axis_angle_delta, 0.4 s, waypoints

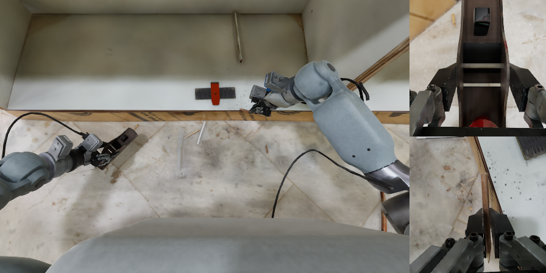R 432 -140 152, 10 36 -93, 96 -28 0, 7. L 292 376 136, 39 -35 -85, -66 -75 1, 48. Camera 114 36 927, 27 0 -96, 0 -100 0

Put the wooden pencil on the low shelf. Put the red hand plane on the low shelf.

right position: 7.5 -2.0 0.7; rotation: 0.02 -0.02 1.00 6.6; gripper: 0.0
left position: 12.4 0.5 2.6; rotation: 0.01 -0.03 -1.00 15.6; gripper: 0.6
